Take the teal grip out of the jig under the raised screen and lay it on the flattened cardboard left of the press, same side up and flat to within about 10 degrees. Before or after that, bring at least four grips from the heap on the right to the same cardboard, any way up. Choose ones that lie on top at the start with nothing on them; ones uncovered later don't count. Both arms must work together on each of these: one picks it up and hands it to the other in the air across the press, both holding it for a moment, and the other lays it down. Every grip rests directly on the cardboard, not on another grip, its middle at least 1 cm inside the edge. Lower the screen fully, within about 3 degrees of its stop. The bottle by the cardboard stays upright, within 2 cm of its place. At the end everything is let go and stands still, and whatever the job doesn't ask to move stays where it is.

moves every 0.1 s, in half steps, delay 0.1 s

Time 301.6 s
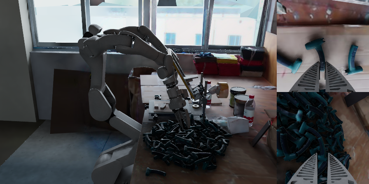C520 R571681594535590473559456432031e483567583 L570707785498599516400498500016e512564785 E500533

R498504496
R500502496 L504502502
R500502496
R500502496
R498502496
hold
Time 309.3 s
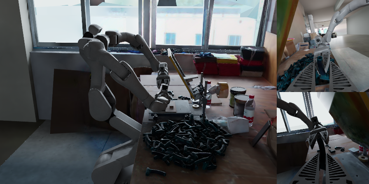C520 R545663691512515598598515486018e472602579 L544654694491515402402516511044e504584798 E500533

R499496510506498499490 L503494486
R501498506 L503496492496500500493
L504496496496500500493
R502496502 L502496498498500500486
R504494500 L502496498500498498486
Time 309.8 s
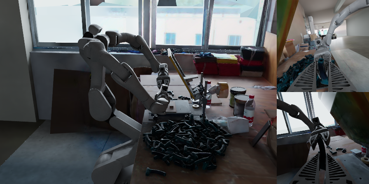C520 R545663692511512599598516487018e473604581 L544654692490513401402515512034e505585797 E500533

R504494500 L504496498500498498486
R504496500 L502498500500500500487
R506498499 L500498500500500500489
R506498499 L500500498500500500490
R506498499 L500500498500500500493
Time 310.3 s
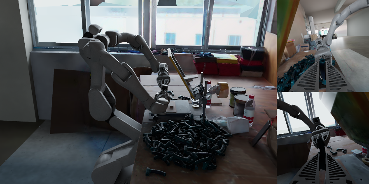C520 R544663692510512599598516488018e473604581 L545653692491513401402516511018e505585797 E500533

L498500500500500500493
hold
hold
hold
hold
R502500500500500500516
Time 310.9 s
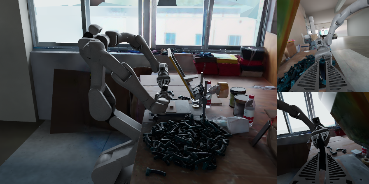C520 R545663692510512599598516488018e473604581 L545653692492512401402516510018e504584797 E500533

R502500500500500500516
R498496480500500500513 L501506528508500499490
R490496465 L506510560518498500490
R492494459 L515506567518494498490
R492492457498498496500 L521498566520492496490
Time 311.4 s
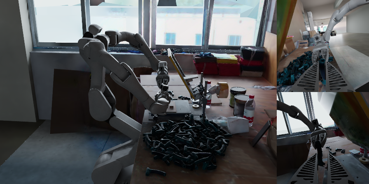C520 R545661688511511599598516487032e472604580 L544655699491520403402515512018e501581801 E500533

R491488453495498492500 L519504570526492497490
R492490457495496492500 L524496564522492498490
R490486459497496490500 L524494564522492496490
R492482459495496488500 L519502570526492497490
R492482463495496488500 L520498562522492498490
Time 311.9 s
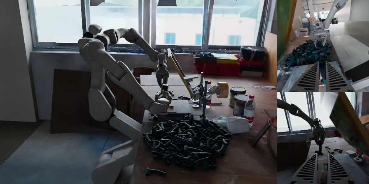C520 R545658678511513599599509487032e468601577 L545659715495541409401513511018e491571809 E500533

R492478465495496488519e481494488 L522496562522494496490
R492474465495496488519 L517504569526494497490
R493478469495496492511 L518500561522492498490
R491474473495496490500 L518500559520492496490
R495466474495496488500 L517506567524494496490
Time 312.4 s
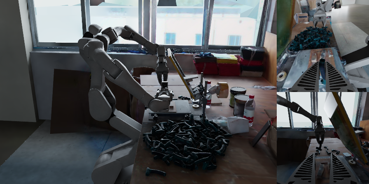C520 R545651670511515598599499489049e464599574 L548662732499560420401512510018e480565815 E500533

R496466478495496488500 L516504561522494498490
R498464482495494488500 L516504559522492498490
R498458484495494488500 L513510565524492498490e473484507
R499464486495496488500 L514506557522494498490e480484504
R497464490495496488500 L530492557523494492490
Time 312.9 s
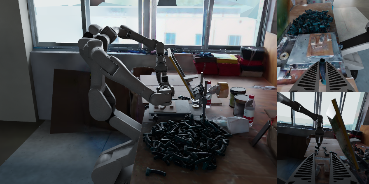C520 R547641665511517598599488491049e462595572 L548668748502577436401509508018e473563818 E500533

R499460492495496488500 L518508563526494495490
R501462494495496490500 L515508555520494498490
R500462496495496490500 L514510555522494498490
R500460498493494489500 L508522563526494497490
R500462498493494491500 L513512553522494496490
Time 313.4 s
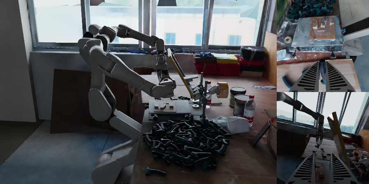C520 R548631663511520597597479493049e460591571 L551672765506589455401510506018e469561819 E500533

R500462498495496490500 L513512553522494496490
R500460500495496488500 L512520561526494497490
R500464500495496488500 L511520553522496498490
R502464502495496488500 L507526554522496498490
R502462502493496489500 L504536560526494499490
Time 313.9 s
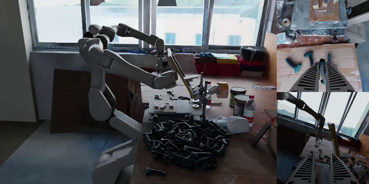C520 R550620663511522597595469497049e460587571 L553678779509596475401511504018e470558818 E500533

R502464504493496491500 L503532554524494500490
R504464504495496490500 L501538552524496500490
R502462504493496489500 L501546554526494499490
R500468504493496491500 L499542548524496500490
R503464508495496490500 L497548547526496501490e539506484
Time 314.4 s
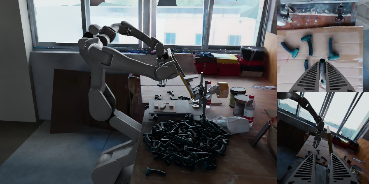C520 R552610664511524596592460500049e461583571 L554687793511599497401511502018e476555815 E500533

R503466510495496488500 L498552544526496499490e546512479
R503470512493496489500e508472501 L484564540524494504490
R499486508495498494500e504476502 L486538521514496503490
R499486512 L491532513506500501490
R499490514 L495532513504500502490
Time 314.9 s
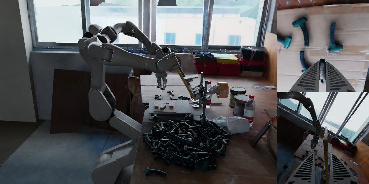C520 R554602666512526596588453502049e462579571 L554697802512598515401512501018e485556811 E500533

R497496514496496500500 L497532512504498502490
R497498512 L497528510e512518497
R497498510498498498500 L495524511504498500490e506518501
R497500508 L495520509
R495502507 L494516505
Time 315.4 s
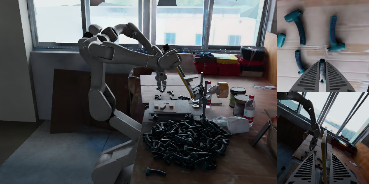C520 R555600669512526596588452502049e463578571 L554703804511598519401511501018e488560810 E500533

R497502506 L499514506
R497504506 L503512506502498500490
R497504506 L502512504
R496504504e502484502 L500510504
R494506505e502484502 L500506504
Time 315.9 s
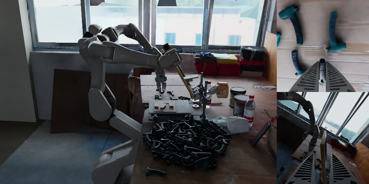C520 R555599670512526596588452502049e464577571 L553706806511597520401511501018e490561809 E500533

R496500502
R496502500
R494508499
R494508499
R496506498
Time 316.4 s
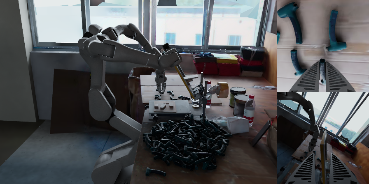C520 R555599670512526596588452503049e464575572 L553707806511597520401511500018e490561809 E500533

R496504500
hold
hold
hold
R505508530498500500493 L500500498502500500519
R512512557498500502493 L500500498502500500519
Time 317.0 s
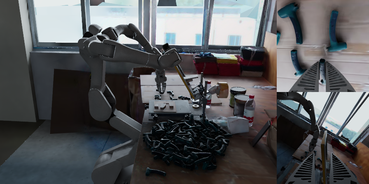C520 R555599671511527596588452503048e465575572 L554707806511597520401511500019e490561809 E500533

R509512553498498504494 L498500500500500500515
R505516550498498502486
R508518556500500502493
R480532540499500492494 L498480500
R455548517498498482500 L498462502
